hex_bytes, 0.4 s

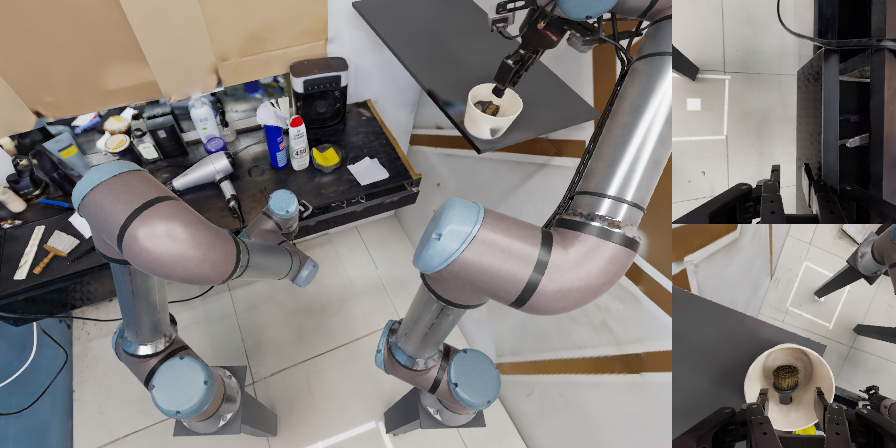R 357 485 653, -9 99 10, -75 -1 -66, 49. L -152 1061 617, -7 97 22, -33 -23 91, 25. Camera 1035, 1 84 54, 100 -1 0

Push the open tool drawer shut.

80080080080080080070E80A877823800800800B79
